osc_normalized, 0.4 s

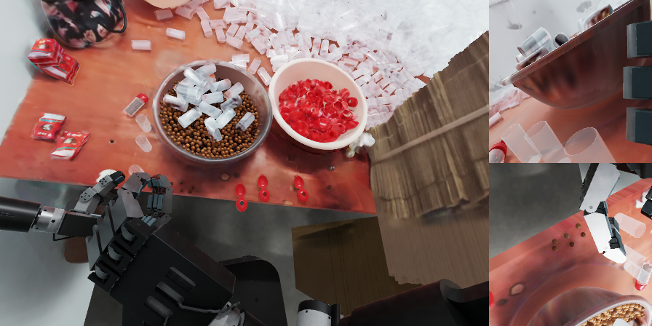R 378 43 142, 34 -16 -93, -93 -17 -32, 114, tips -112 -41 144, -161 -173 131, -136 -195 131, -110 -215 123. L 541 126 44, 96 -27 -7, -27 -96 5, 53, tips -112 60 135, -116 122 136, -91 141 136, -67 159 128. Camera 381 -46 585, 30 -17 -94, -14 -98 13

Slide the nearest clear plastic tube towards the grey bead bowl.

[0.000, 0.000, 0.000, 0.000, 0.000, 0.000, -1.00, 0.000, 0.000, 0.000, 0.000, 0.000, 0.000, 0.000, 0.000, 0.000, 0.000, 0.000, 0.000, 0.039, -0.010, -0.001, 0.000, 0.000, 0.000, 0.09, 0.000, 0.000, 0.000, 0.000, 0.000, 0.000, 0.000, 0.000, 0.000, 0.000, 0.000, 0.000]
